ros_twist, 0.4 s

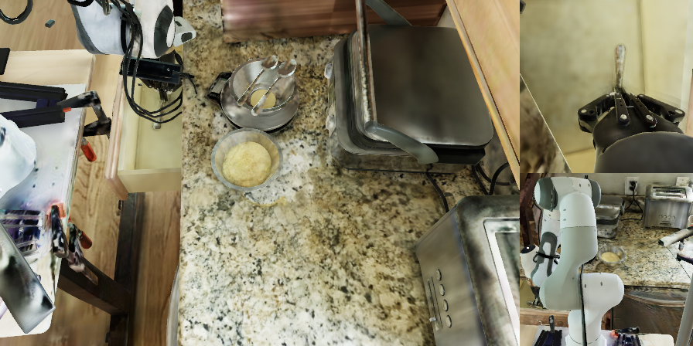R 300 248 -138, -8 -11 -99, -98 21 6, 7. Camera 498 -462 755, 4 46 -89, 100 -6 1

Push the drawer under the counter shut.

twist: {linear: {x: -0.036, y: -0.002, z: 0.067}, angular: {x: -0.02, y: 0.00, z: 0.00}}
gripper: {position: 0.026}
